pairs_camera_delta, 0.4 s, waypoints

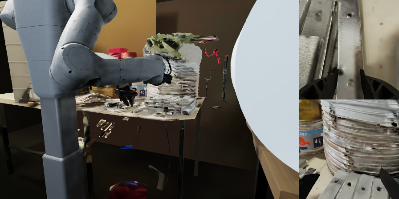R 46 -97 948, 12 9 99, 99 1 -12, 82. L -119 39 1061, 20 77 61, 91 8 -40, 29. Camera 248, 0 -98 -18

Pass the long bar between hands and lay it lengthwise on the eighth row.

L: position x=+1 y=+0 z=+1 rotation rx=+0.1 ry=+0.5 rz=+0.2 grip=-29
